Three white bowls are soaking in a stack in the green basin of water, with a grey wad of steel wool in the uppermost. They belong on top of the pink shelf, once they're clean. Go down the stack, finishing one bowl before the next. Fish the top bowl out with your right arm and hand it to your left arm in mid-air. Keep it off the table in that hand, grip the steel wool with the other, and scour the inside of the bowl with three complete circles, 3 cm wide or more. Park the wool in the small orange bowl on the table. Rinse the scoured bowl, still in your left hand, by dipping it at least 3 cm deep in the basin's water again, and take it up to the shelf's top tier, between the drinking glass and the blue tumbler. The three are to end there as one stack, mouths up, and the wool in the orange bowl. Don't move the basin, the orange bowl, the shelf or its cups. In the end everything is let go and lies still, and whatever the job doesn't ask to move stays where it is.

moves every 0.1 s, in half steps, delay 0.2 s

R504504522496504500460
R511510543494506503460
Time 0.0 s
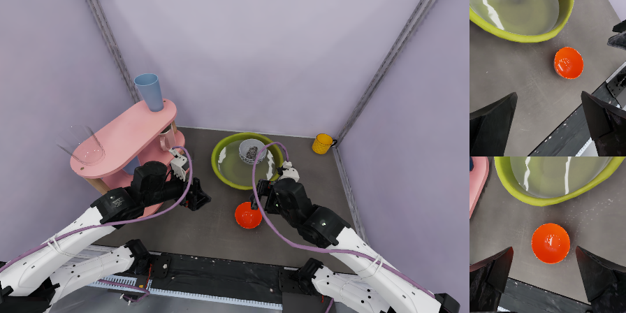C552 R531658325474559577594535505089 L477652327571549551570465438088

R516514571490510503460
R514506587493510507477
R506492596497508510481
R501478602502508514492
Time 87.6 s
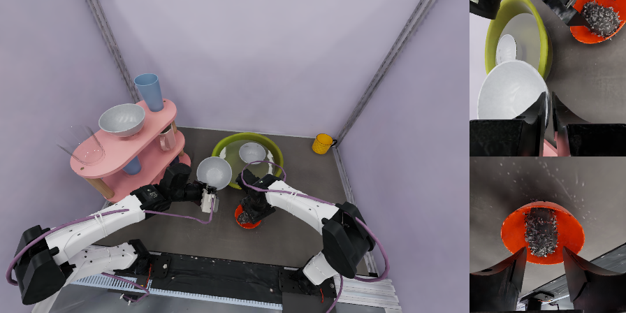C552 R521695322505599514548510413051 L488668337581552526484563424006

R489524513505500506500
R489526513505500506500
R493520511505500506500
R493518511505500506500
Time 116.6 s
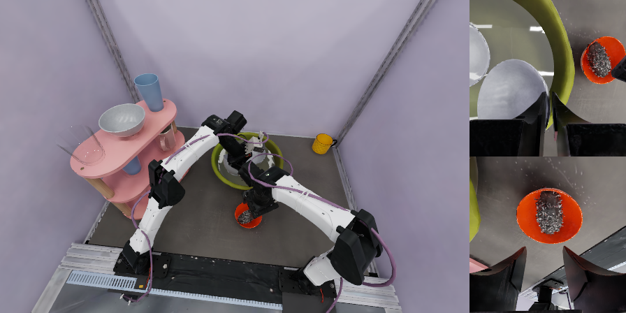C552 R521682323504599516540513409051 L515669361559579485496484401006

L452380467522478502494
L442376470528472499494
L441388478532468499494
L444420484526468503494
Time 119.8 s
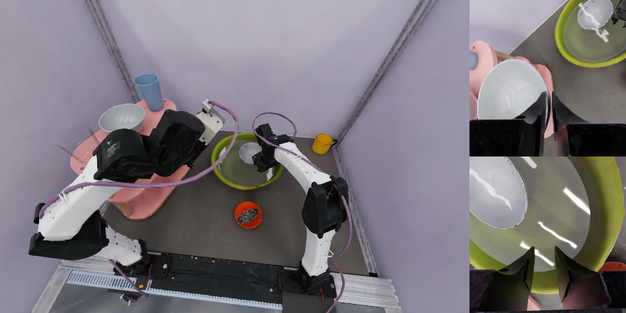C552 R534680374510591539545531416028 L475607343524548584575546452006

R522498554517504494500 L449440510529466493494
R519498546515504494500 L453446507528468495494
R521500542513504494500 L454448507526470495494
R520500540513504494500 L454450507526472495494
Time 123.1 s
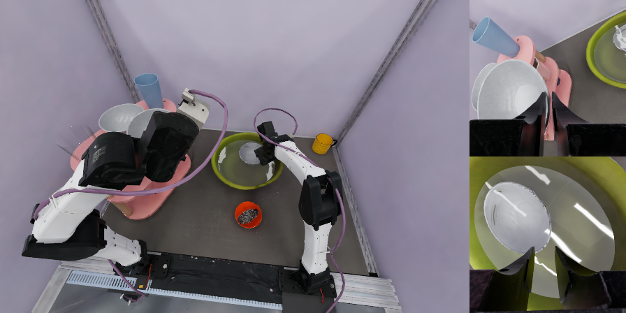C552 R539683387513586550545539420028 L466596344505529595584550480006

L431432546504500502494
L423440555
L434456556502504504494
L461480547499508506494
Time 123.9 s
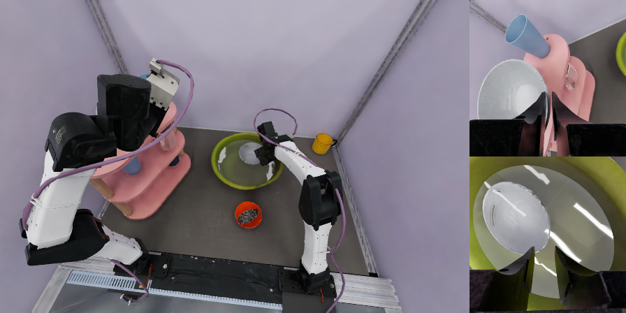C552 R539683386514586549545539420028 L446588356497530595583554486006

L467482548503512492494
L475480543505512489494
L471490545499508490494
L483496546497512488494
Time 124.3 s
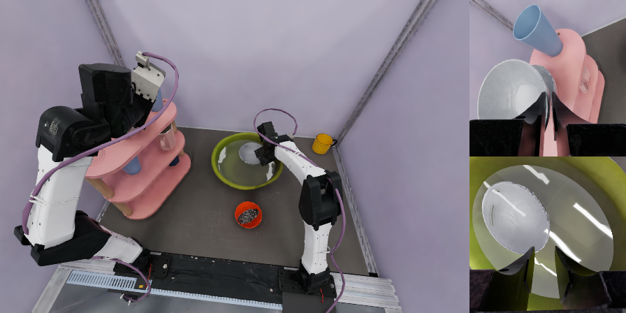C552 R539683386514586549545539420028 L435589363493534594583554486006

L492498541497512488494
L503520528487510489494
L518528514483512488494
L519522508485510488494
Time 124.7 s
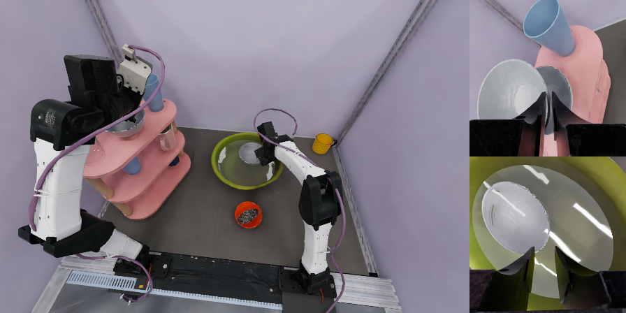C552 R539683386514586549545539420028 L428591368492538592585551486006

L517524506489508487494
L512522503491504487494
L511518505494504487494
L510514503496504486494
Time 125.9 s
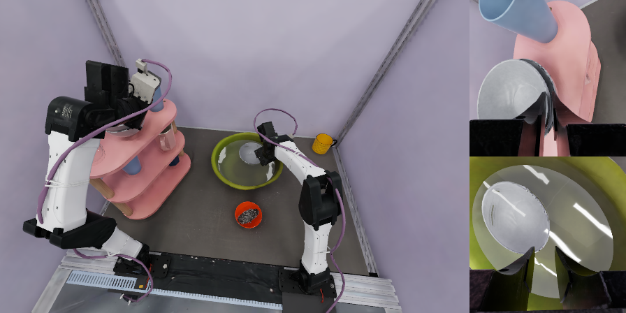C552 R539683386514586549545539420028 L430602369497553585585546474006

L507480505511500487494
L507480505509500489494
L507482505507502491494
L504486504506502495494
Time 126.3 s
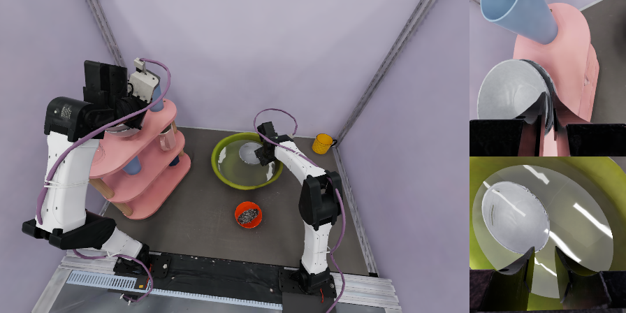C552 R539683386514586549545539420028 L430602369498552586586544475006

L502486502506502497494
L502488502
L500490500
L500492498
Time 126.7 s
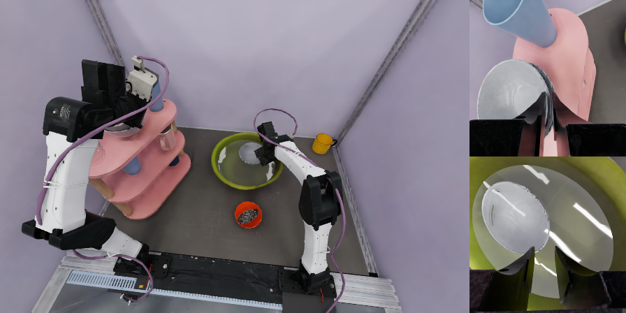C552 R539683386514586549545539420028 L431601369500550586587542475006

L498494496
L498494496
L498496496
hold
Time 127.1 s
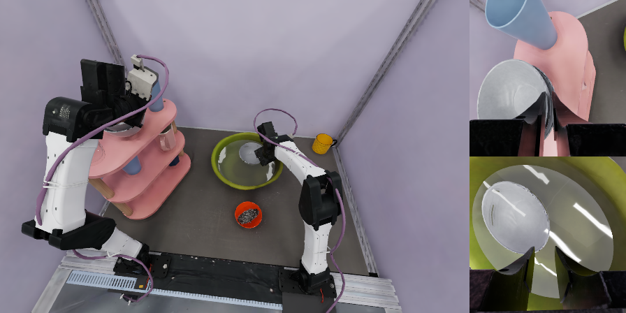C552 R539683386514586549545539420028 L431600370500549587587542476006

hold
hold
L500504502
L500506502
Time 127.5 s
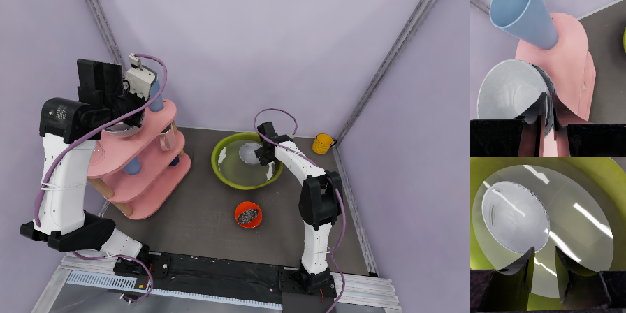C552 R539683386514586549545539420028 L431599369501548588588542476006

L500504502
L500506502
L500504502498500502524
L500504502498500502524
L500506502498498500522
L500512498
L502518496492498499500
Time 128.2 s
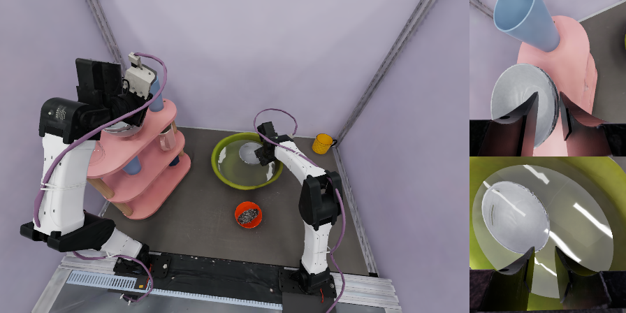C552 R539683386514586549545539420028 L431598370500546589587544477028

L502518496492500499500
L502518496492500499500
L501506494496500500500
L503492492500500502500
R503518506 L503476488508500503500
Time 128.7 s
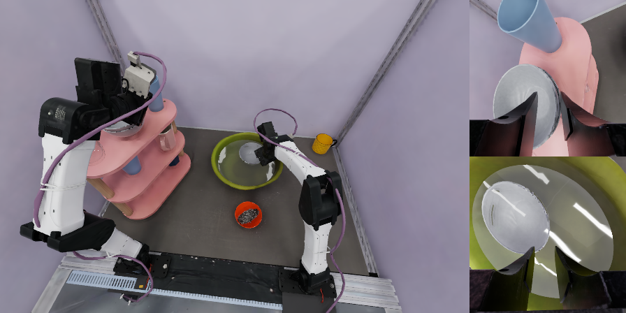C552 R539683386514586549545539420028 L430598370500546589587544478029

R505534510 L500460486513500505500
R506550515504500502500 L519468468513504505500
R505554524506500501500 L529470451513508505500
R505542528506500501500 L527482455508508503500
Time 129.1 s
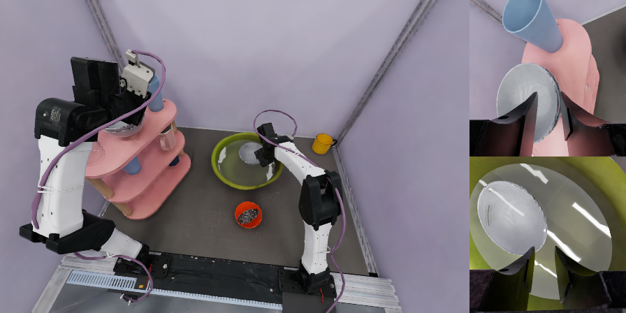C552 R539686385514587548545538419028 L431595368499543590587545479029

R503530532508500501500 L521492457506504503500
R503528530 L517502468504500504500
R505536524 L523514475500500504500
R506538519 L524510481500502502500
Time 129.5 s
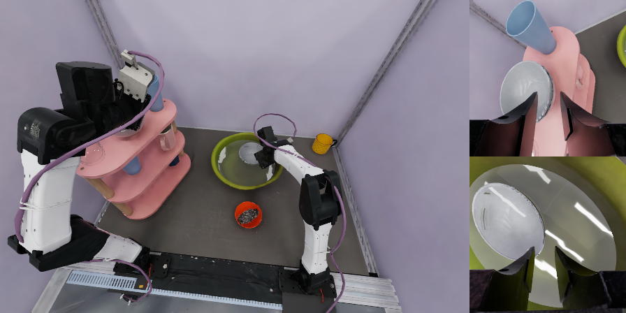C552 R539689387513585551545541420028 L435590360504537593585547477029

R506540517 L517504488
R506544515 L511504489
R506546515 L511508489500498500500
R506548515 L511508487
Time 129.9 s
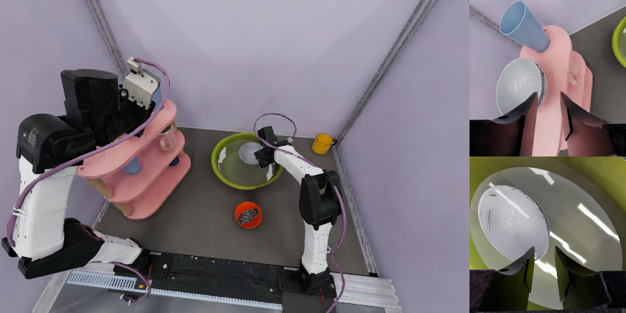C552 R539689388512584552544543421028 L439590356506537593584549475029

R506546515 L509510487498500500500
R506546515 L511510487
R507544513 L507512491
R506540513 L503514494
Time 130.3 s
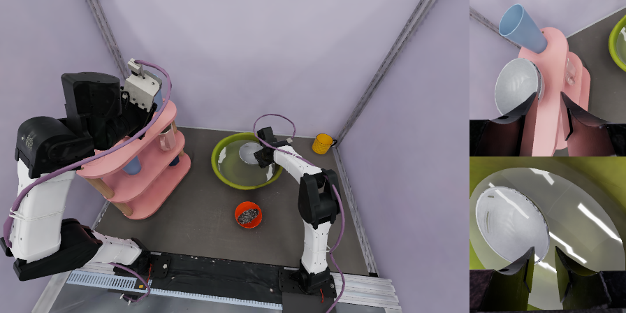C552 R539690389512584552544543421028 L441590354507535593584548475029

R507538511 L500516498
R507538509 L500516500
R507538509 L500516500
R507538509 L500516500
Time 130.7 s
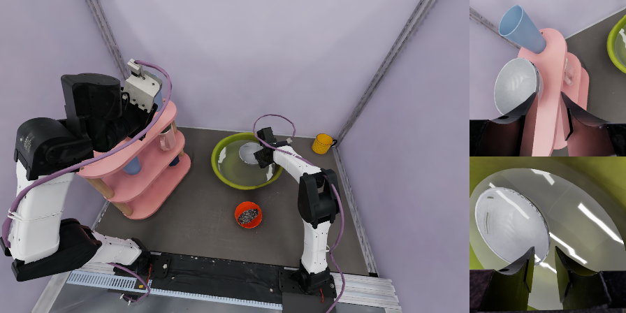C552 R539691389512584553544543421028 L441589353507535593584548476029

R507534507 L502516500
R504522504 L502512500
R500504502 L502506500
R498494502
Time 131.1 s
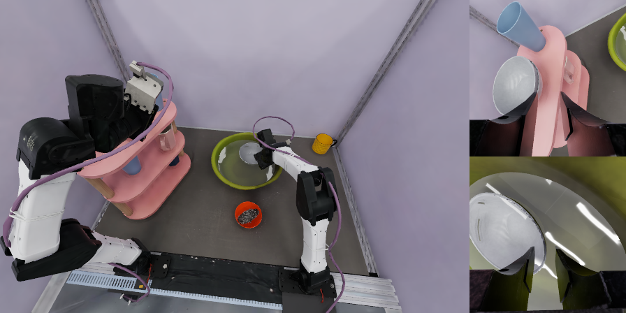C552 R540696390513585551545541420028 L441591353506536593584548475029

R498492502
R498494500
R498494500
R498494500
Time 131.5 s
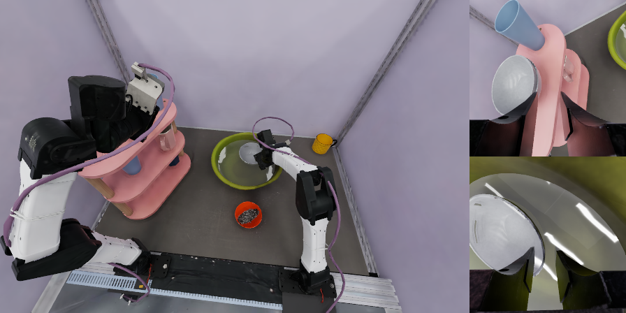C552 R540696391513585551545540420028 L441591353506537593584549475029

R498494500
R498494500
R500494500
R498494500
R498494500500500500472
R500494500500500500472
R500494500500500500483
R500496500
R500496500500500500495
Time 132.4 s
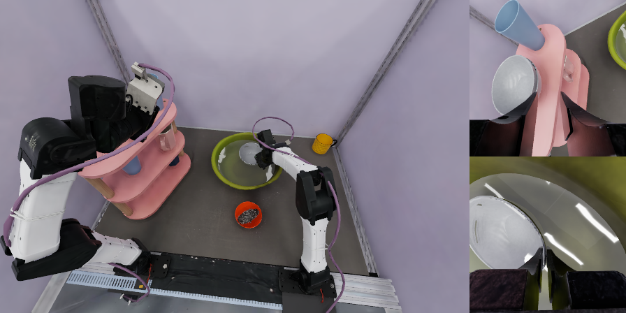C552 R540696391513585551545541421005 L441591353506537593584549475029

R500496500500500500495
R500496500
R500496500
R500496500
R500496500
R500496500
hold
R498496500
R498496502
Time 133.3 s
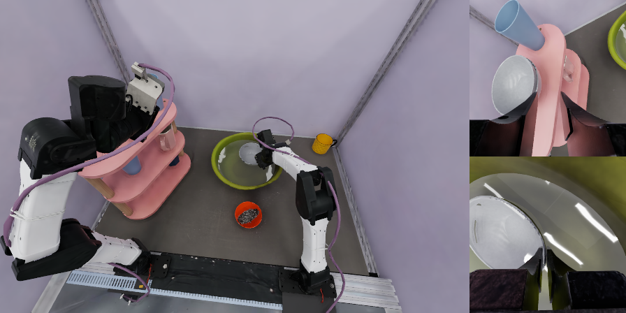C552 R540696390513585550545540420005 L441591353506537593584549475029

R498496502
R498496502
R498496502
R498496502
R500496504
R499484506 L511510495500508502500
R497470510 L523518491500514502500
R497448510 L544536483503526506500
R496428517506500503495 L562538477505534506500
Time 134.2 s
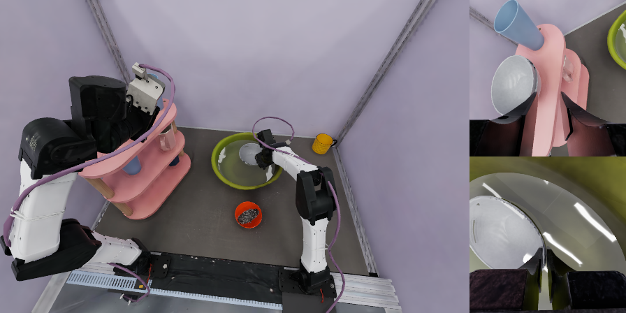C552 R540696389514586549545539420005 L442593352507538592583549474029

R496436517508500503495 L554524482506532501500
R497428510508498503495 L561520483508534499500
R496418502506496503495 L565524487508536499500
R494418505508496503495 L563530487506532501500
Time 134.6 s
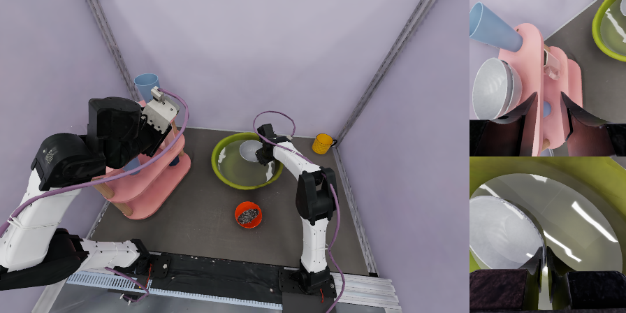C552 R540689390514587548546537419005 L449600348517540590576552462029

R491412493514486502495 L568530482506536503500
R489416475518476502495 L572530482508538501500
R491424469518474502495 L563528485508534501500
R488432463522470502495 L567530483506536501500
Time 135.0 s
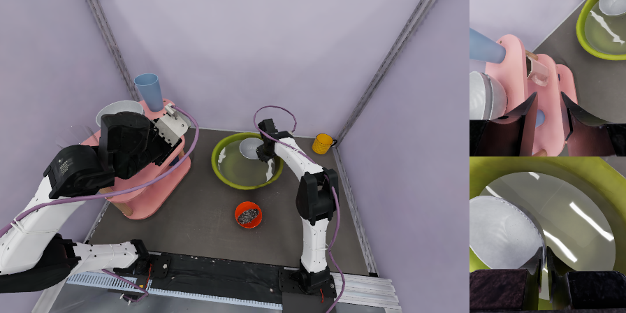C552 R540683389513587547549536420005 L457607345529540587568555452029

R485440469525466503495 L570528480508538501500
R483460478523468504495 L566526481506536501500
R478460480525464503495 L570534478506538501500
R476456483529462505495 L572532478506540501500
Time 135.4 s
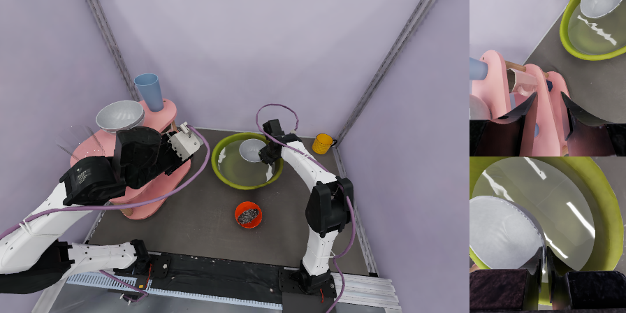C552 R541676380508586551559537428005 L465615342541541581558557442029

R474456487529466505495 L566530479506536499500
R474448483529464507495 L572532476504540502500
R472446485531462507495 L576532476506540499500
R472452487529466507495 L570528476506538499500
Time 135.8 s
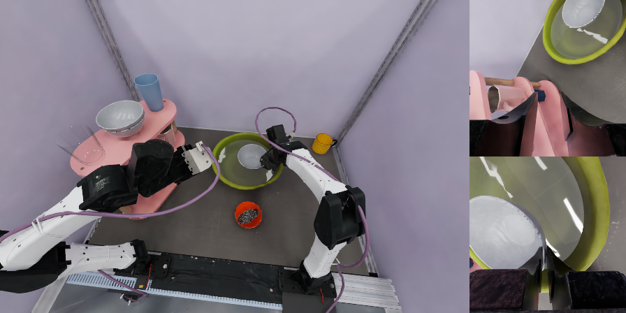C552 R540675373500585553570538439005 L474622339552543574545559434029

R472456481529464505495 L573534472504540500500
R470456479529460507495 L575534472506542499500
R470460483527464507495 L570532474504538500500
R470456479527462507495 L575540472504540502500
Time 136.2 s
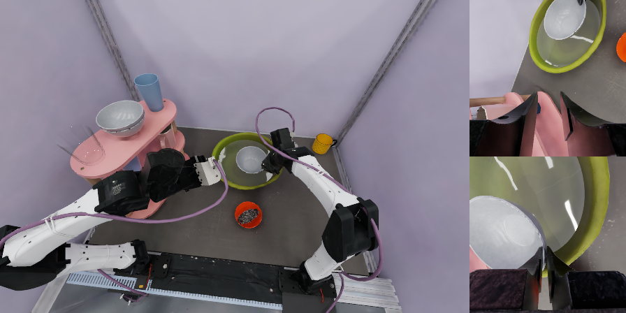C552 R539671366492582557578541453005 L483629336561545565533561428029

R470454479529460507495 L579542471504542502500
R472460483527464507495 L576542474504540502500
R469460477527460507495 L579548471502542504500
R469460477527460507495 L581546469504544504500
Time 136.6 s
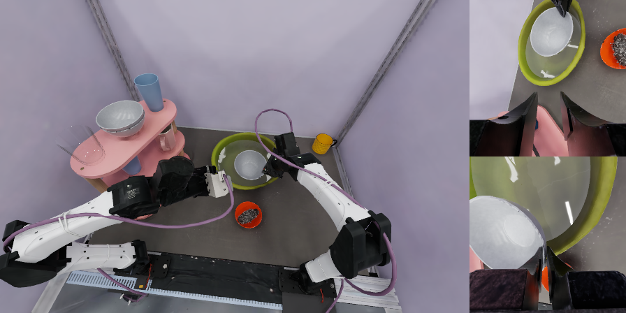C552 R538668360483579559585542468005 L491636332570546555519562424029

R470464479525462507495 L575540470504540502500
R470464479525464509495 L571542470502538502500
R470466483523466510495 L563534473502534500500
R472470485521468510495 L558530476502532498500
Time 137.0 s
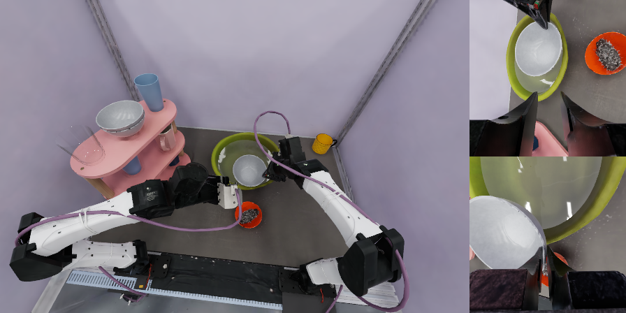C552 R537665354475576560589542484005 L500644329575550543504562422029

R473472489519472508495 L550526476502530498500
R475476495517476508495 L542522479502526498500
R475482495515480508495 L536516482502522498500
R477486494513482509495 L532516482502520498500
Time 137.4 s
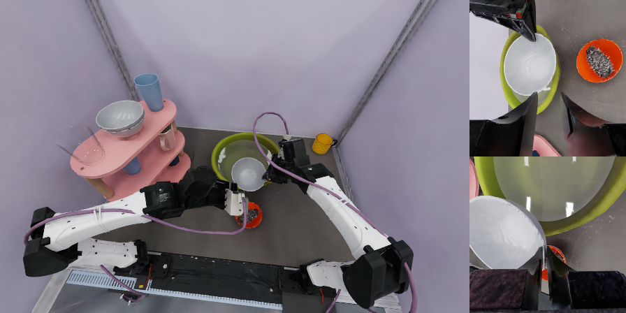C552 R535662350467573560590543497005 L506649326579551535494562422029

R479486494511484511495 L530516483502518500500
R479484496511484511495 L528520483500518500500
R479484496511486511495 L528520483500518500500
R477486494511486509495 L527518485500518500500
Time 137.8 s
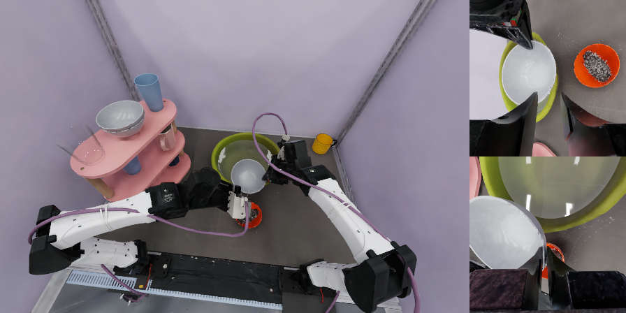C552 R535662348464572559591542503005 L510650325581551531490563423029

R479488496511488509495 L521514486500514498500
R482488500509490509495 L517512488500512498500
R480490502509490511495 L515508488500510498500
R480492504507492511495 L513508489500510498500
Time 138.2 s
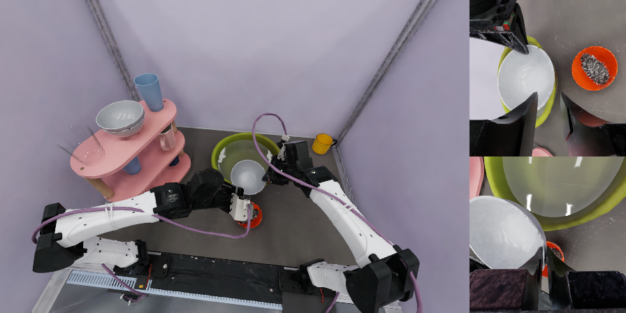C552 R535661347463571560591542506005 L511652324581551528486563424029

R480492504507492511495 L513508489500510498500
R480490504507494511495 L511508491498510498500
R483488508509494509495 L509508493498508498500
R487484511509496507495 L508504495498506500500
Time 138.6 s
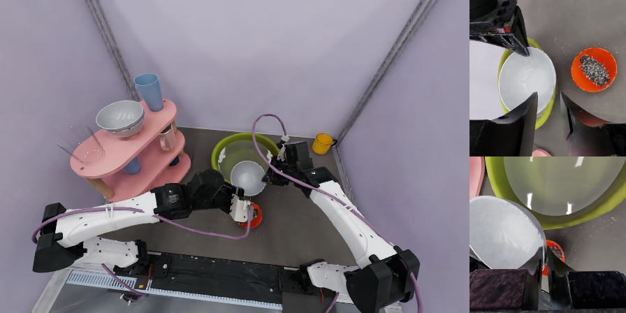C552 R534661346461571558590543508005 L512652324582551527486563424029

R490484515511498507495
R493488513508498503495
R497492508
R500498504 L498496502
